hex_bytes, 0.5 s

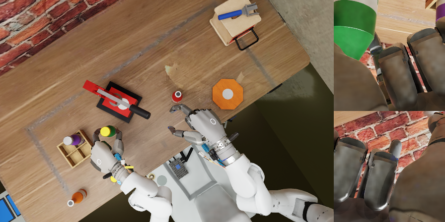R 26 714 25, -73 67 10, -11 4 -99, 41, tips -69 -136 233, -65 -187 234, -33 -144 134, -12 -146 130, 7 -153 122. L -209 846 -16, 1 84 54, -100 -1 4, 41, tips -58 138 219, -58 192 221, -24 149 122, -4 151 119, 16 156 110. Camera 979, 1 100 7, 100 -1 0

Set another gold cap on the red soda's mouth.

A1780385378D99F7138D480080080080080080080080080080080080080080080097CA107956E37FF657B45800800800800800800800800800800800800800800800
